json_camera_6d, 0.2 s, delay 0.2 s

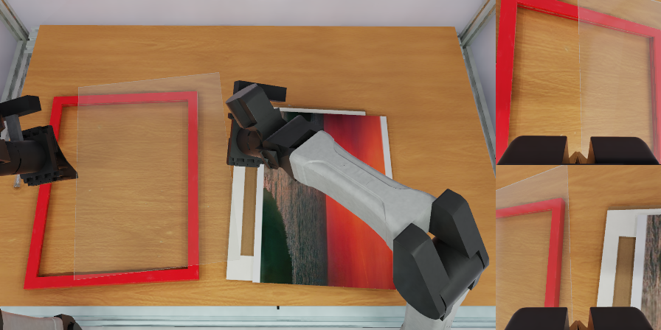R -32 -11 819, -38 -10 92, 92 6 38, 0. L -348 22 807, 27 -7 96, 94 -19 -28, 0. Camera 843, 2 -40 -92
{"right": {"position": [-0.032, -0.011, 0.819], "rotation": [0.098, -0.993, -0.071, 0.921, 0.064, 0.384], "gripper": 0.000}, "left": {"position": [-0.348, 0.022, 0.807], "rotation": [-0.201, -0.980, -0.016, 0.940, -0.188, -0.284], "gripper": 0.000}}

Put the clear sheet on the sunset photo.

{"right": {"position": [0.014, 0.004, 0.807], "rotation": [0.105, -0.994, -0.043, 0.899, 0.076, 0.431], "gripper": 0.000}, "left": {"position": [-0.281, 0.024, 0.809], "rotation": [-0.200, -0.980, 0.012, 0.924, -0.193, -0.330], "gripper": 0.000}}
